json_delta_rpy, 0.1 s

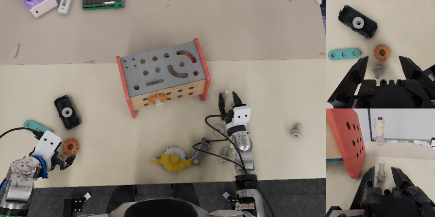R 360 -224 43, 98 15 -11, 15 -99 -1, 38. L 193 281 51, 43 -25 -87, -51 -86 0, 71. Camera 103 -6 847, 26 -1 -97, -2 -100 1

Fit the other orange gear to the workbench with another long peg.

{"right": {"grip": 0.48}, "left": {"grip": 0.89}}
